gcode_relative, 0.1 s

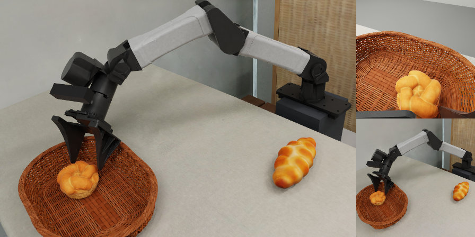R 609 -179 52, 76 37 -54, 43 -90 -2, 74. Camera 792 459 548, -48 -68 -55, -77 63 -11

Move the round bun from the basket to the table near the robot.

G91 G1 X1.2 Y0.8 Z-1.5 A0.0 B0.0 C0.0 S73.6
